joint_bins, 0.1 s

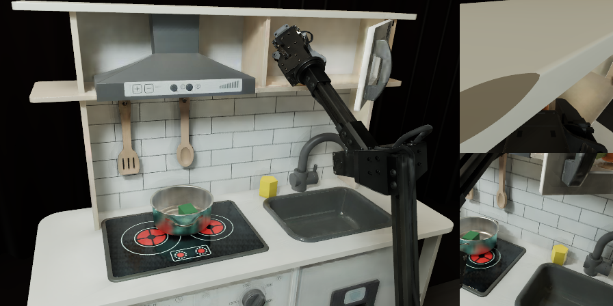R joints -1 17 -46 -47 65 43, 444 -112 294, 66 -66 -36, -71 -71 -1, 46. Camera -210 351 410, 84 -40 -37, -42 -91 4

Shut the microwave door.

133 113 142 129 133 126 241
